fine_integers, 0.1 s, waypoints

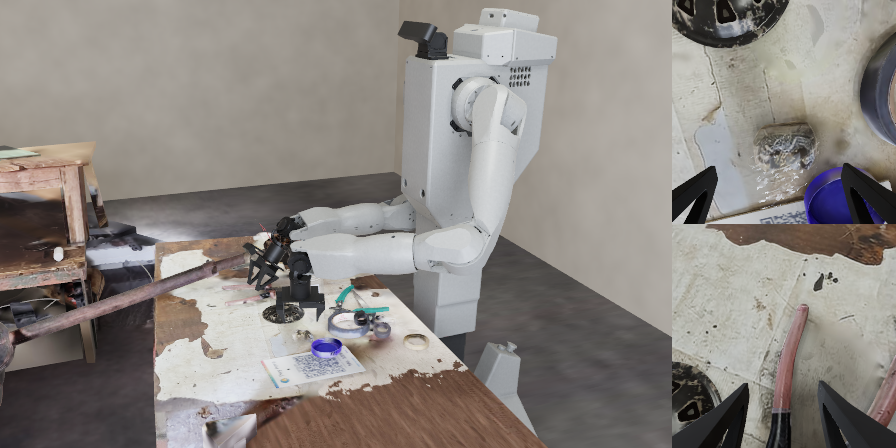R 615 -147 62, 63 15 -76, 23 -97 0, 50. L 549 135 69, -6 -20 -98, -96 29 0, 89. Camera 1023 1692 948, -33 -88 -34, -94 35 0
61501,-14673,6173,-28545,-3299,-10471,5034,54921,13487,6895,17629,-23850,1926,8892

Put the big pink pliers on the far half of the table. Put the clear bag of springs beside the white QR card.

61313,-14603,5573,-28756,-2960,-10319,4976,54921,13487,5895,17688,-23805,2033,8892
